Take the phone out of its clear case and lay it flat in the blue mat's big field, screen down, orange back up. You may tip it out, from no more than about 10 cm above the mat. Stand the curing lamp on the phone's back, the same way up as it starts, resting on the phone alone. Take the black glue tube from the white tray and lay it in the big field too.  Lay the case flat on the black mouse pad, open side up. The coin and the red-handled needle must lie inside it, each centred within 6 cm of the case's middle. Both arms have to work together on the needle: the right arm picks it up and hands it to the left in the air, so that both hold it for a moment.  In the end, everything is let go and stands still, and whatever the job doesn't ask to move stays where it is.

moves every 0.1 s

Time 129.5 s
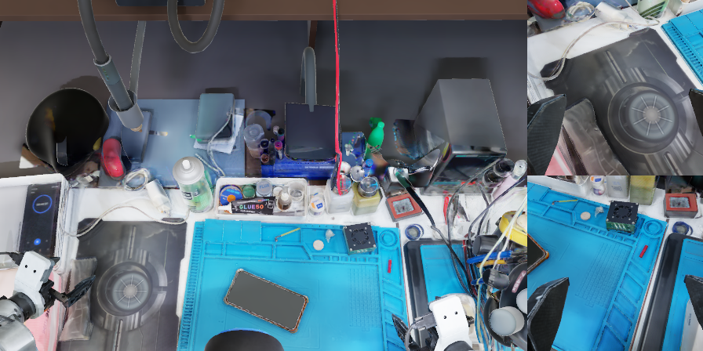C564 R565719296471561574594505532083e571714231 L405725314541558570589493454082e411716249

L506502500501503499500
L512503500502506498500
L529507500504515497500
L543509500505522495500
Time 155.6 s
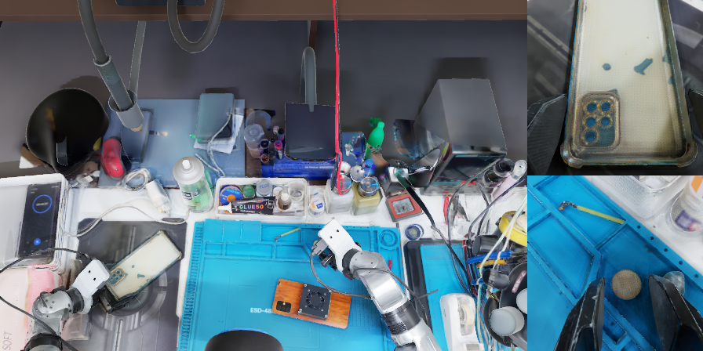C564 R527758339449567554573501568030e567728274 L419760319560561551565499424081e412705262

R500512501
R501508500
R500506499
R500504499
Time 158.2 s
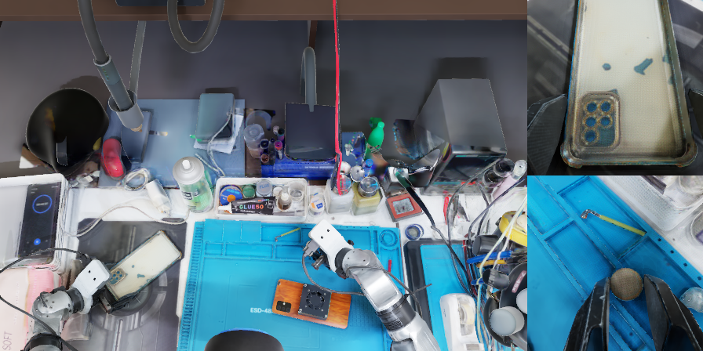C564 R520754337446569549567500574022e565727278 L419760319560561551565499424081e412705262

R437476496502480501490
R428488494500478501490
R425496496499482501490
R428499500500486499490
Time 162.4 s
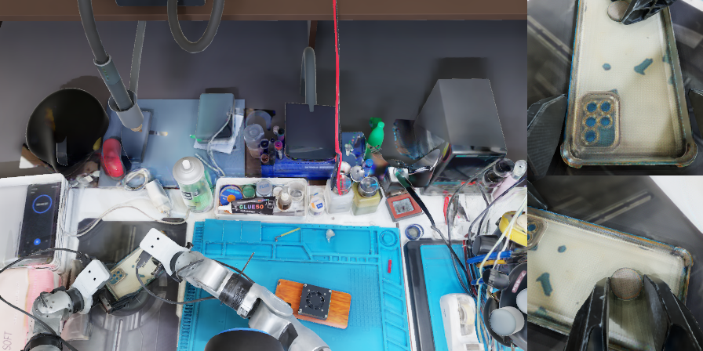C564 R434760334436566539553500585022e501723291 L419760319560561551565499424081e412705262

R500500500
hold
hold
hold
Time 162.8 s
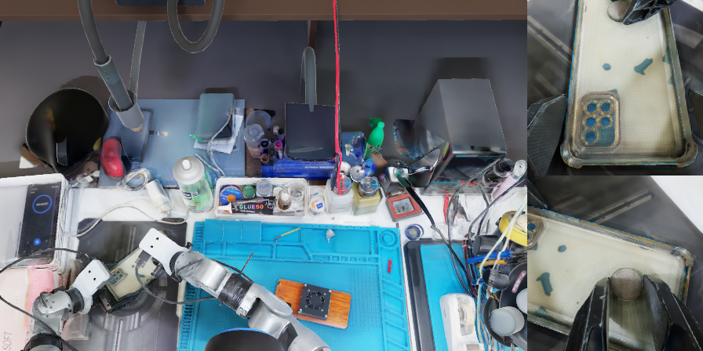C564 R434760334436566539552500585022e501723291 L419760319560561551565499424081e412705262

hold
L500500500501500500514
hold
L500496500
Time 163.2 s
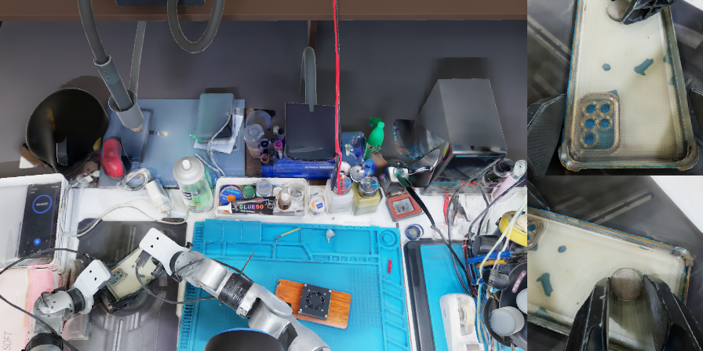C564 R434760334436566539553501585022e501723291 L420761319560561551566499425082e412705262

L498492500
L497483499
L496475499
L495469499
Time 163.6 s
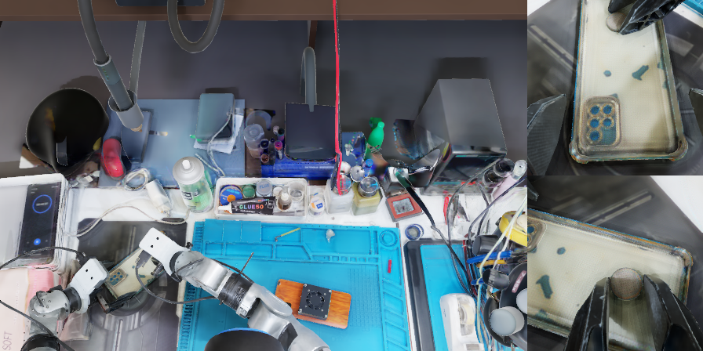C564 R434760334436566539553501585022e501723291 L419756318561561551565498424082e413702260

L495468498
R501500500501500500514 L495474499
R501499500 L496480499
R502494499500499500507 L497488501
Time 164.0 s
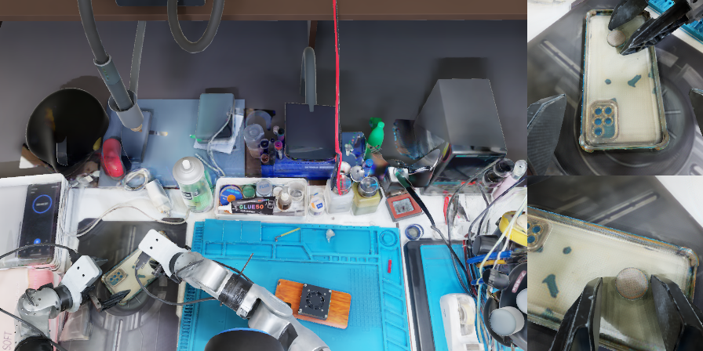C564 R434760333436566538552501586033e501723292 L418748317561561551565498424082e413699257

R505488501 L497491501
R516477502500493500500 L498494502
R524469501500488501500 L498494502
R540468503499481500508 L497495502
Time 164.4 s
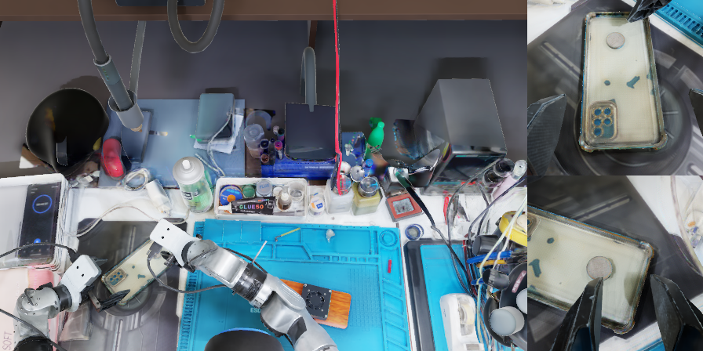C564 R442753336434567534546500589033e509722296 L419748317561561550565498424082e413698257

R548471501498477499508 L497495502
R559475508499480499515 L497496502
R560479509498482499512 L498497502
R558482515498491500517 L498498501
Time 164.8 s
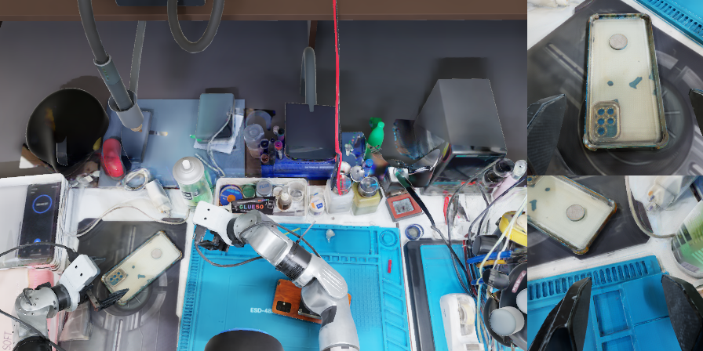C564 R465746341431570518528502596052e527717302 L418747317560561551565499424082e413698257

R559485522499499500511
R553489529500507500511
R548492532500510500507
R534495526500510500505
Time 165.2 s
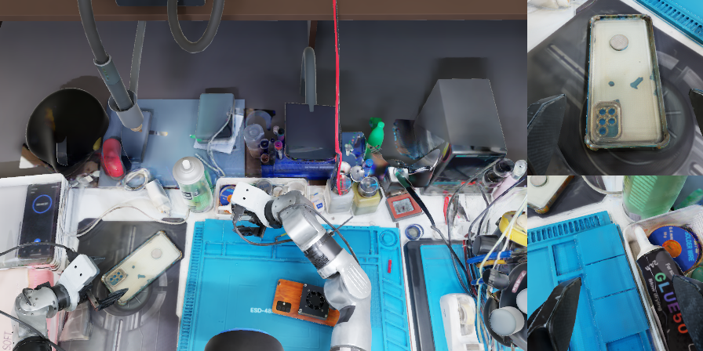C564 R483745351434572521534504594065e536714303 L418747317560561552565499424082e413698257

R524494522501508500500
R511493512502504501500
R506493508502502501500
R501493504
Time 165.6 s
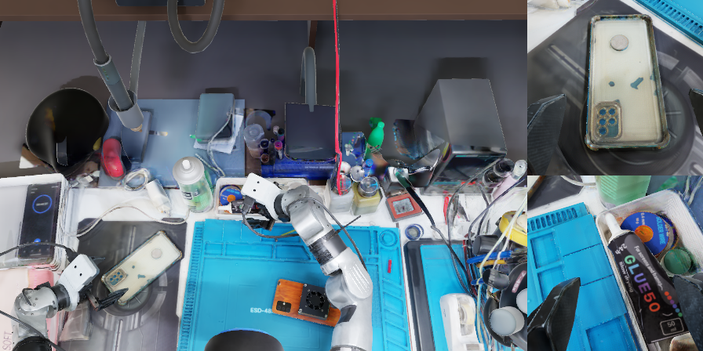C564 R487745354435572524539504592066e536713303 L418747317560561552566499424082e413698257

R501493504
R501493504
R500493503
R500494502
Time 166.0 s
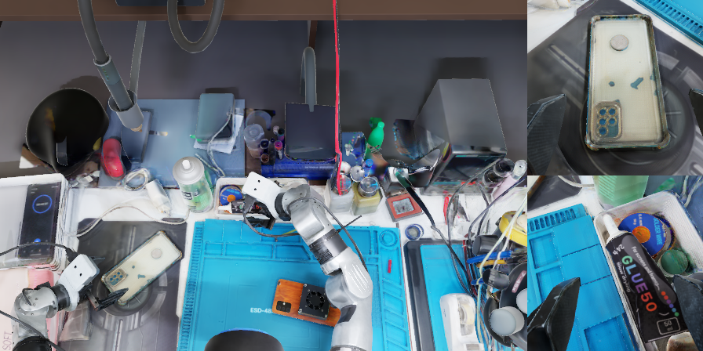C564 R488744355435572525539503592066e536713303 L418747317560561552566499424082e413698257

R500496502
R500496502
R500498501
hold
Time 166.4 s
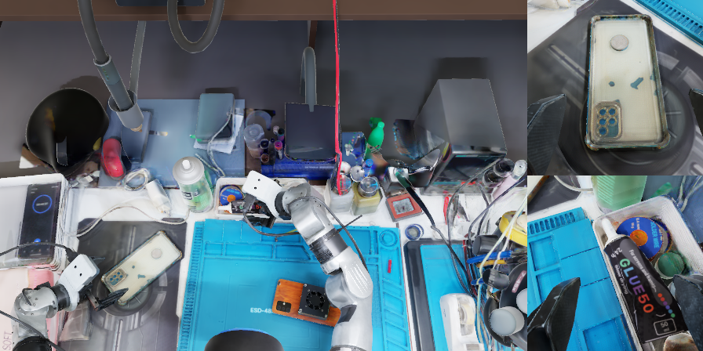C564 R487743355435571526539503592066e536712303 L418747317560561552566499424082e413698257

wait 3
R498502501
R495503502
R488506505
R481507507
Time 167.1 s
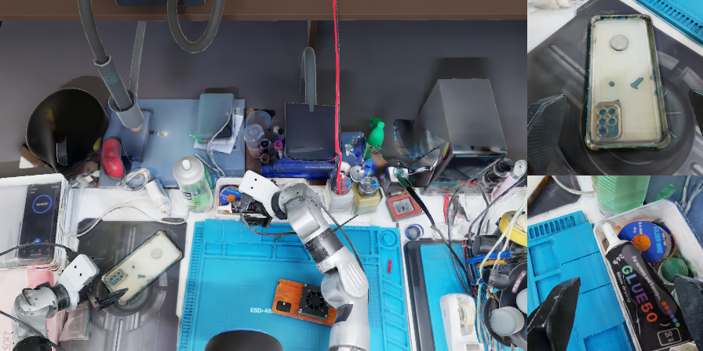C564 R484744356434571525539504592066e533712303 L418747317560561552566499424082e413698257

R481511508
R484515509
R490517507
R495517506
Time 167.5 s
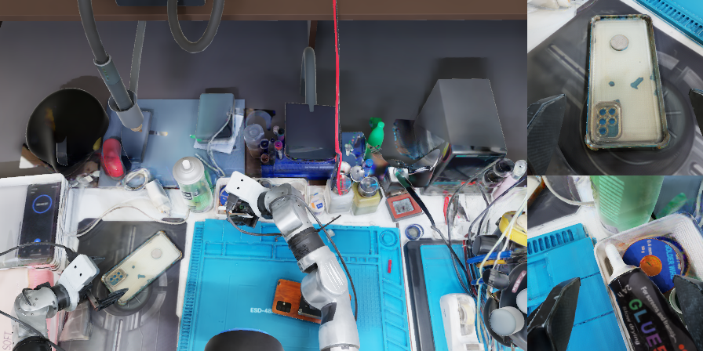C564 R478749358434571525539504592066e525712303 L418747317560561552566499424082e413698257

R499513504
R499511502
R500506501
R499505500
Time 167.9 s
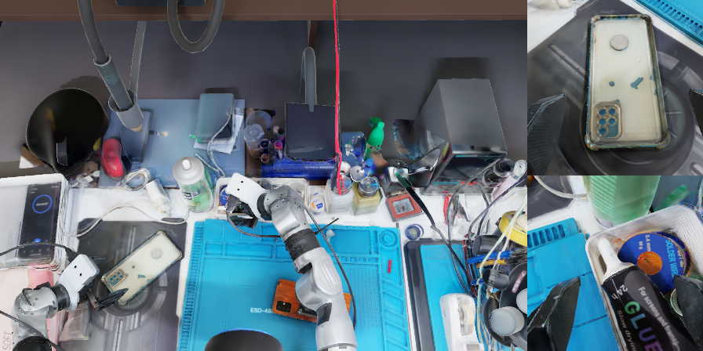C564 R478752359434571526539503592066e522713303 L418747317560561552566499424082e413698257

R499504499
R499503499
R499502499
R499502499
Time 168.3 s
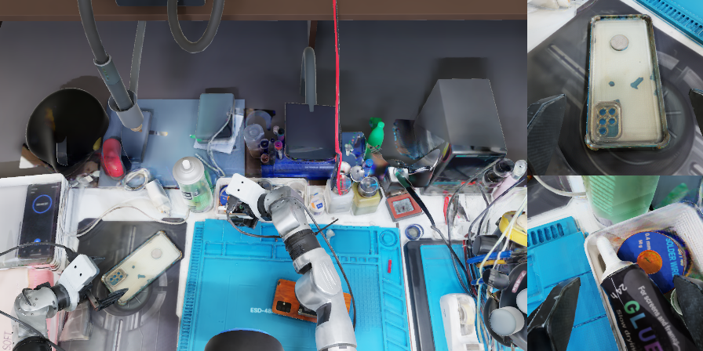C564 R478753358434571526540503592066e522713303 L418747317560561552566499424082e413698257

R499501499501500499460
R499501499500500499460
R499501498500499499460
R502503499498500499460
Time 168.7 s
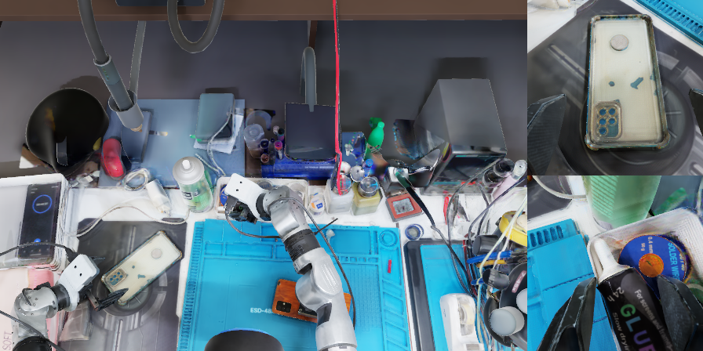C564 R478752359435571527539501592042e522713303 L418747317560561552566499424082e413698257

R501503498499500499460
R502503499499501499460
R501503499
R501502499
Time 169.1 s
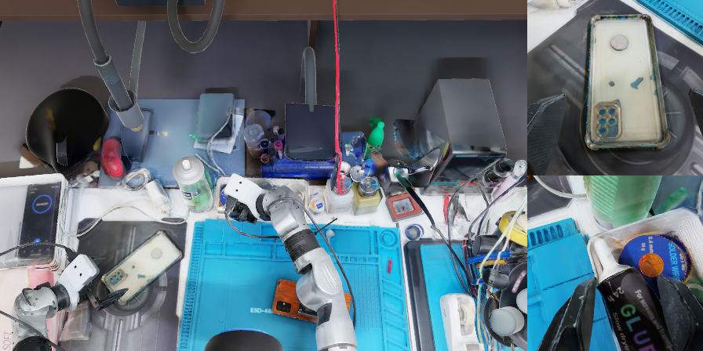C564 R478752359435571527539501592042e523713303 L418747317560561552566499424082e413698257

R501502499
R501502499
R501502499
R501502499
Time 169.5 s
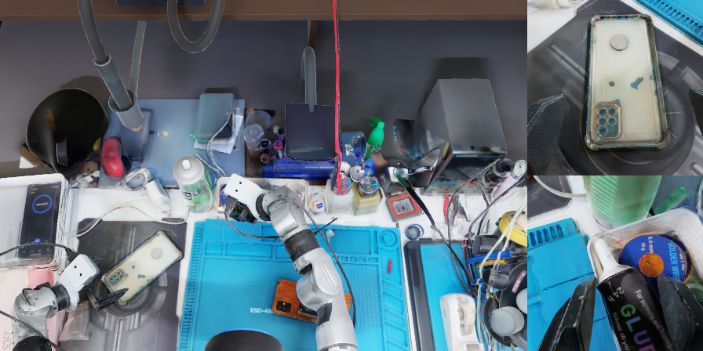C564 R478752359435571527539501592042e523713303 L418747317560561552566499424082e413698257

R501502499
R501502499
R501500499
R501499499
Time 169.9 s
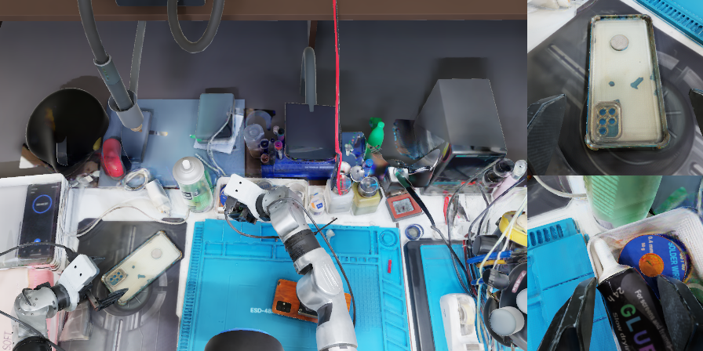C564 R478752359435571527539501592042e523713303 L418747317560561552566499424082e413698257

R501495499
R501490499
R500486493
R497483488
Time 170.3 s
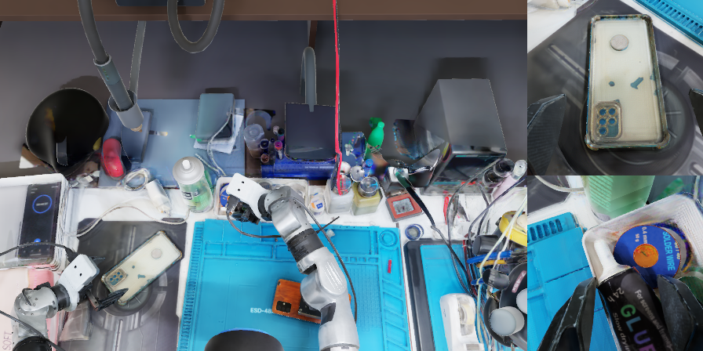C564 R480751357438573527541502591042e526714303 L418747317560561552566499424082e413698257

R490483473501497503490
R487485464502495503490
R485488453503493503490
R484490449504491503490
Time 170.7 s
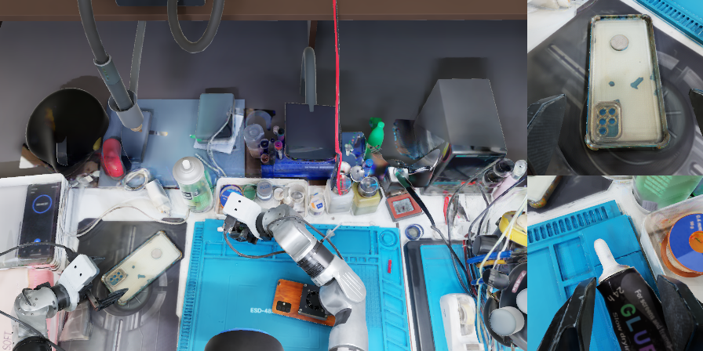C564 R478751343437574522537505593042e535720301 L418747317560561552566499424082e413698257

R485493447504489503490
R486494449505487503490
R487497451505487504490
R488500453505487504490
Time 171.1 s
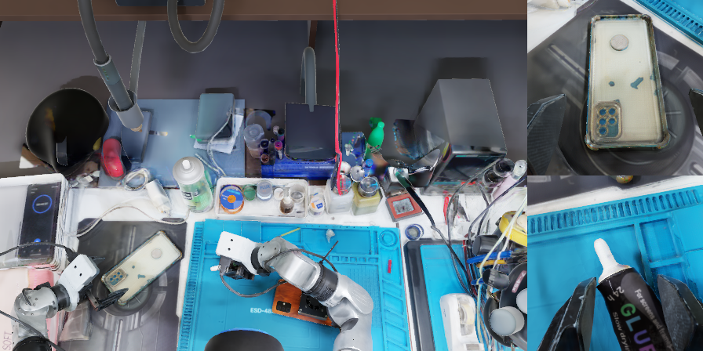C564 R475754323434574511523505597042e539729297 L418747317560561552566499424082e413698257

R490503462504490504490
R490505469504491504490
R492507482504494503490
R494505492504496503490
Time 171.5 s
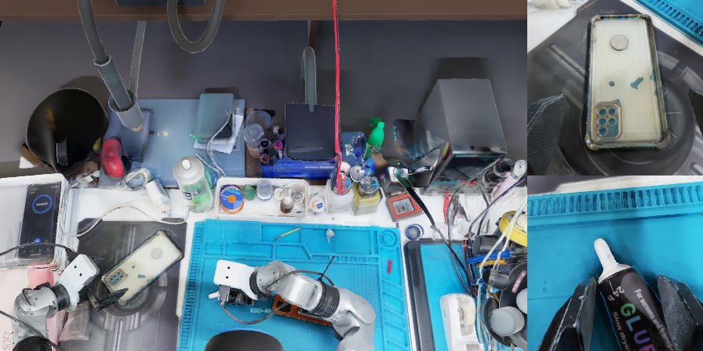C564 R474759312433574505513505599042e540734293 L418747317560561552566499424082e413698257

R495500500504498504490
R497499504504500503490
R498499503502501502490e504497501
R499499503e504497501
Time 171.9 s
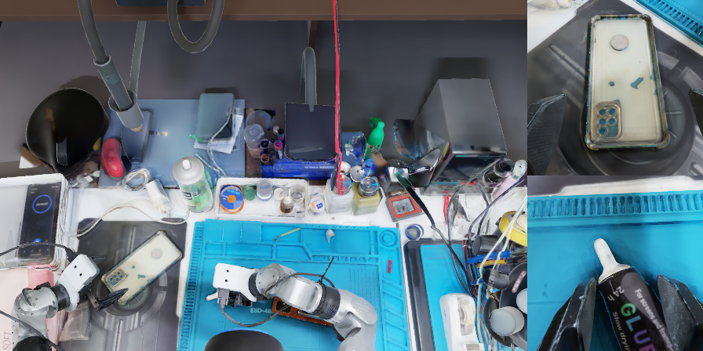C564 R473759311431572506511503599042e541734293 L418747317560561552566499424082e413698257

R499499503501501501518
R499498503501501501518
R500498503501501501516
R498495504502501503500
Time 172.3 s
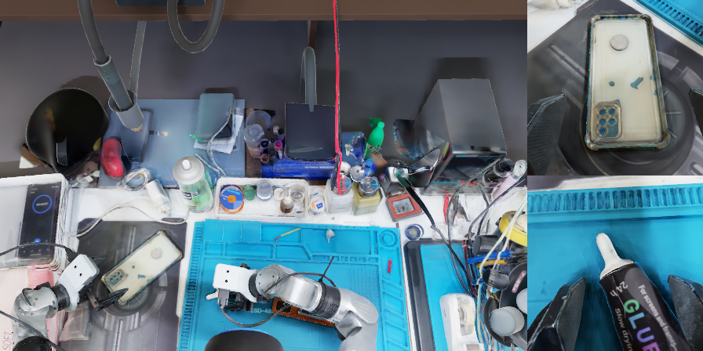C564 R473760311432573506512503599059e542734293 L418747317560561552566499424082e413698257

R498495504502501503500
R498495503
R499496502
R499498501
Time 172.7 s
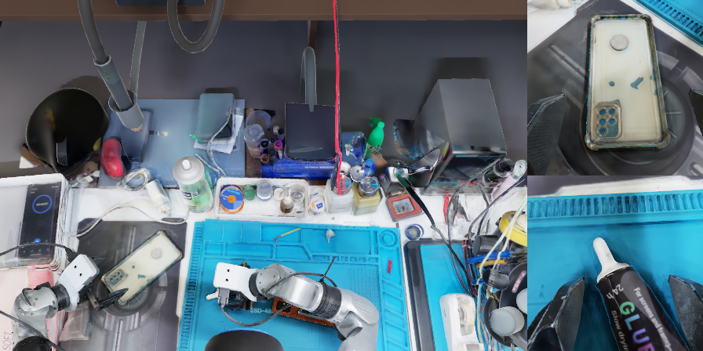C564 R473759312430571507512502599059e542734293 L418747317560561552566499424082e413698257

hold
hold
hold
R501497500
R501494500
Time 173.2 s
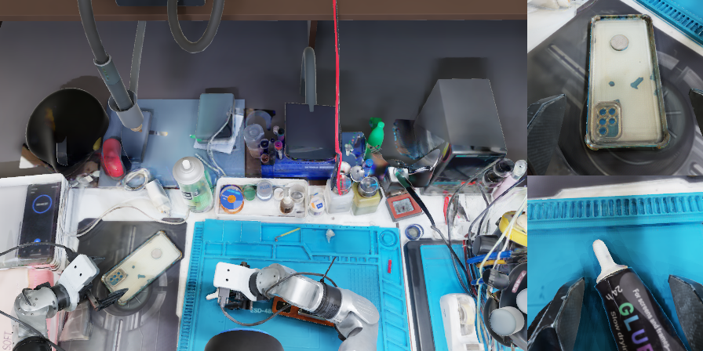C564 R473759312430571507513502599059e542733293 L418747317560561552566499424082e413698257

R509486501
R516479502
R532474504
R544472505
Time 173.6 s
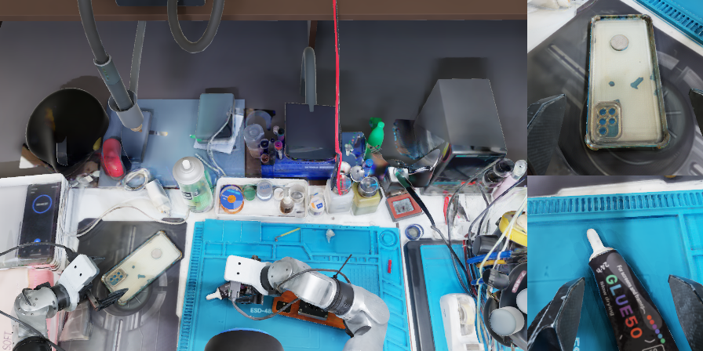C564 R481752315431572509514501599059e548730292 L418747317560561552566499424082e413698257

R555475507501503506489
R558476507502505513489
R560479508506511520483
R559476513512516525488
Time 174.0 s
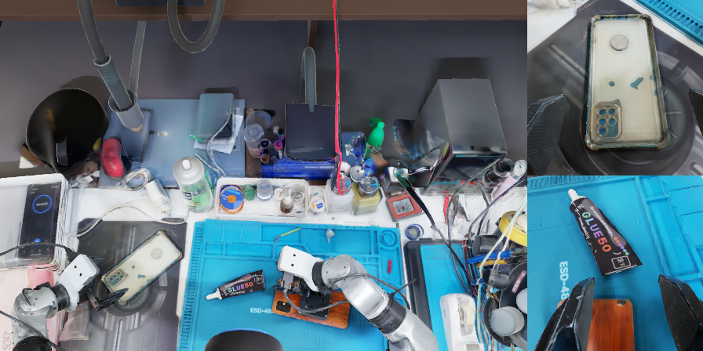C564 R504748317423561517526505596042e566727276 L418747317560561552566499424082e413698257

R560477515516524525485
R564477518518530522490
R566483517516535514490
R566489515512538509494
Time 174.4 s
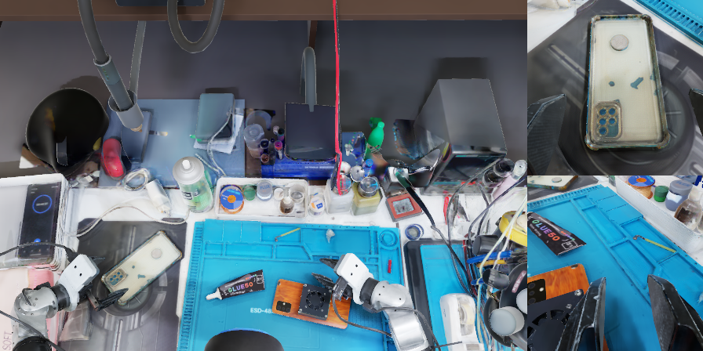C564 R527745322425538555560503580027e570732253 L418747317560561552566499424082e413698257

R563496511505540502500
R559499507500540499500
R553503503494540497500
R549507501489540496500
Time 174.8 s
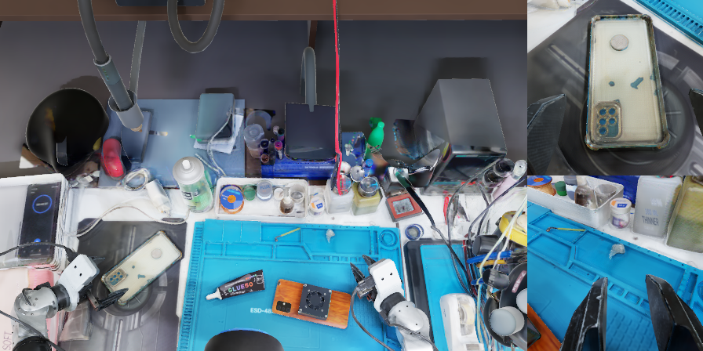C564 R548745326462539584591501541025e568734243 L418747317560561552566499424082e413698257

R543513496485539497500
R539519491482538499500
R532523487482535501500
R526524484482530501500e497507513
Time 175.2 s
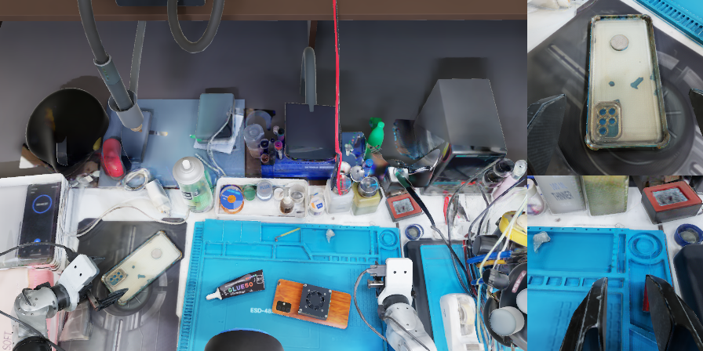C564 R562749325503553585600503495025e566738247 L418747317560561552566499424082e413698257

R517521485485521501500e500501507
R511517488489514501500
R502511493493506502500
R499507496496501501500
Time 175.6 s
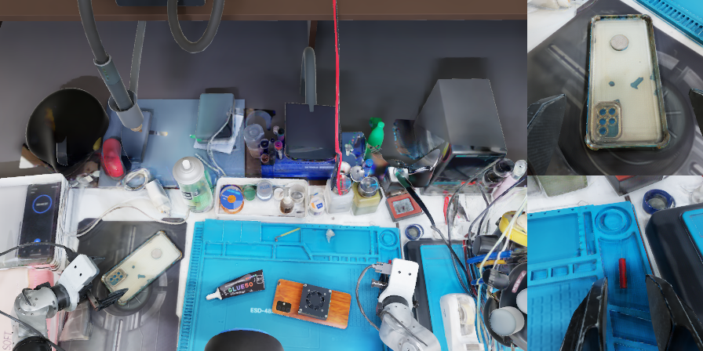C564 R566753322517561577597502477025e566738249 L418747317560561552566499424082e413698257

R497506498497499501500
R498505498
R499505498
R499505497
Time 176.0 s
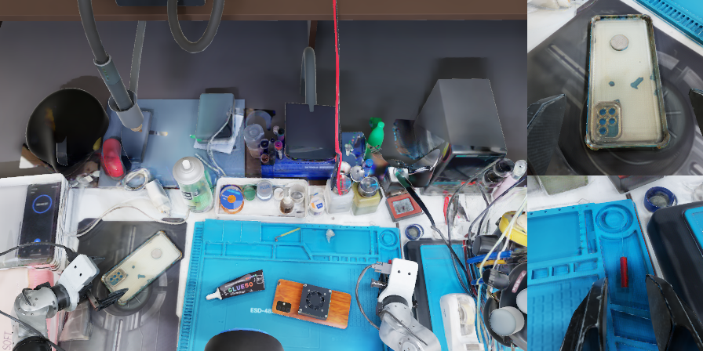C564 R566753322517562577597502477025e566738249 L418747317560561552566499424082e413698257

R499504498
R499502499
hold
hold
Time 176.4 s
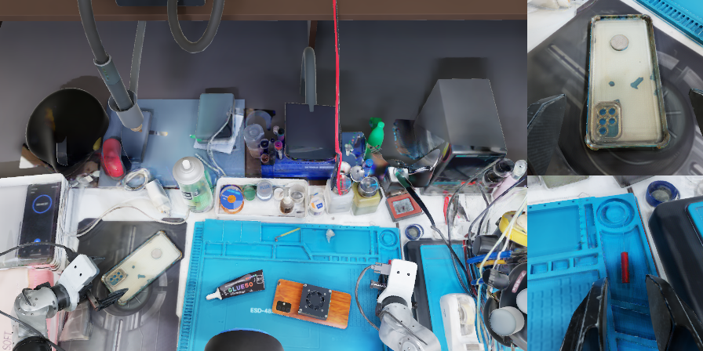C564 R566754322516563576598502478025e566738249 L418747317560561552566499424082e413698257

hold
hold
R501501502
R501503503
R503506506500499499493
